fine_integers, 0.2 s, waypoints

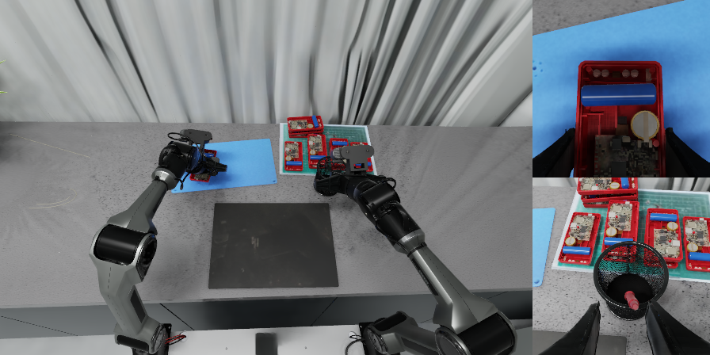R 354 -193 168, 75 7 -65, 10 -100 0, 31. L 468 193 50, 55 -5 -83, -14 -99 -3, 60. Camera -95 18 821, 56 -2 -83, -1 -100 2
35354,-19287,16806,-28154,-1323,-12860,3062,46809,19251,4984,29843,-2201,9087,5969

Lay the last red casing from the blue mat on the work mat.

35541,-19277,16954,-28133,-1260,-12794,3080,39073,13114,5372,29835,-2046,8906,4778
